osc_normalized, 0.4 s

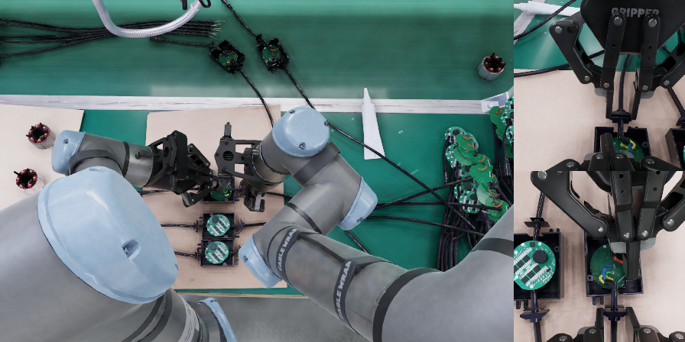R 381 44 26, 1 32 -95, 100 -1 1, 23. L 395 96 32, 6 -76 -65, -100 -9 0, 0. Camera 78 -7 973, 34 3 -94, 2 -100 -2

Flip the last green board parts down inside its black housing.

[-0.005, -0.024, 0.085, 0.013, -0.002, 0.002, 0.20, -0.083, 0.148, 0.205, 0.000, 0.000, 0.000, 1.00]
